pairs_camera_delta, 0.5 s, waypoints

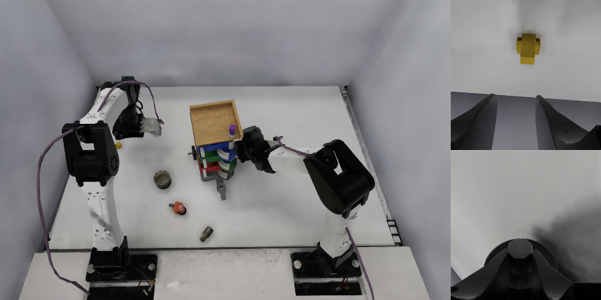R 45 -16 969, -15 -23 96, 14 96 25, 16. L -389 -58 947, -26 47 84, 6 88 -47, 29. Camera 852, 1 -53 -85

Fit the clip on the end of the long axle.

R: position x=+1 y=+1 z=+0 rotation rx=-0.1 ry=+0.4 rz=+0.1 grip=-16 | L: position x=+0 y=+13 z=+3 rotation rx=-3.3 ry=-1.0 rz=+0.6 grip=+1
